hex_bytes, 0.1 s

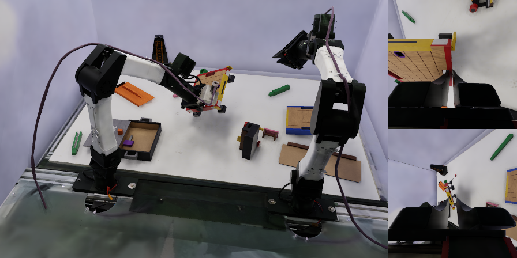R 287 556 1059, -33 41 85, 65 75 -11, 18. L 32 760 1050, 69 70 19, -27 50 -82, 6. Camera 863, 0 63 77, 100 0 0

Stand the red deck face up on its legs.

7E682B81C7E47E180FCC77F47FE7F079975C79EFFF
